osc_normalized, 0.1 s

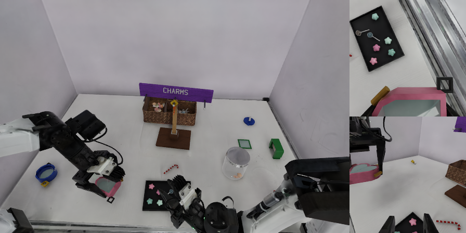R 124 7 152, 67 74 -6, 74 -67 5, 30. L 141 174 146, -16 -51 -85, -91 41 -7, 67. Camera -163 -11 691, 75 0 -67, 2 -100 2

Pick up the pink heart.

[-0.045, 0.079, -0.010, -0.003, -0.002, 0.059, 0.37, 0.000, 0.000, 0.000, 0.000, 0.000, 0.000, -0.35]
